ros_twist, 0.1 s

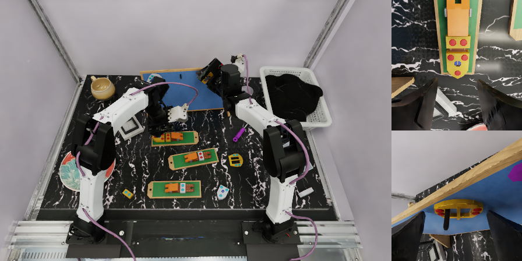R 562 -83 216, 92 28 -28, 0 -71 -71, 83. L 391 114 84, 3 -27 -96, -100 -7 -1, 53. Camera -124 -21 889, 54 -2 -84, 0 -100 2

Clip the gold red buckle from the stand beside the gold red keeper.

right_twist: {linear: {x: 0.000, y: 0.000, z: 0.000}, angular: {x: 0.00, y: 0.00, z: 0.00}}
right_gripper: {position: 0.084}
left_twist: {linear: {x: 0.000, y: 0.000, z: 0.000}, angular: {x: 0.00, y: 0.00, z: 0.00}}
left_gripper: {position: 0.053}
